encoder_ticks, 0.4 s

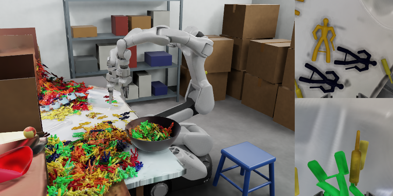R joints 36 -45 -133 -86 -12 27 58, 533 -304 50, 7 -14 -99, 36 93 -11, 38. L joints -45 4 127 -68 -128 65 -11, 481 -49 162, -7 -19 -98, -76 -62 18, 23. Camera 975 1743 833, -33 -88 -34, -94 35 0
2453,1538,539,1070,1916,2357,2706,38,1532,2093,3497,1271,593,2784,1923,23

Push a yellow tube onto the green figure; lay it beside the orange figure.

2430,1546,536,1084,1901,2348,2688,31,1518,2083,3525,1265,579,2771,1907,24
